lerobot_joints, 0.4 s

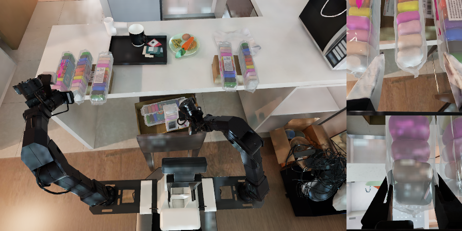R joints 40 123 -68 -7 -19 -159, 405 -60 -6, 72 16 -67, -21 98 0, 41. L joints 27 103 -82 21 -21 17, 403 470 177, 82 -2 -57, -2 -100 0, 67. Camera -88 37 844, 47 -3 -88, -3 -100 1
{"right_j1.pos": 40.3, "right_j2.pos": 123.0, "right_j3.pos": -68.4, "right_j4.pos": -6.9, "right_j5.pos": -19.1, "right_j6.pos": -158.8, "right_grip.pos": 40, "left_j1.pos": 26.9, "left_j2.pos": 103.4, "left_j3.pos": -81.8, "left_j4.pos": 21.0, "left_j5.pos": -21.2, "left_j6.pos": 17.4, "left_grip.pos": 66}

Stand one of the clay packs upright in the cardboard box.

{"right_j1.pos": 40.4, "right_j2.pos": 123.4, "right_j3.pos": -68.6, "right_j4.pos": -6.2, "right_j5.pos": -19.4, "right_j6.pos": -158.8, "right_grip.pos": 0, "left_j1.pos": 26.9, "left_j2.pos": 103.4, "left_j3.pos": -81.8, "left_j4.pos": 21.0, "left_j5.pos": -21.2, "left_j6.pos": 17.4, "left_grip.pos": 65}
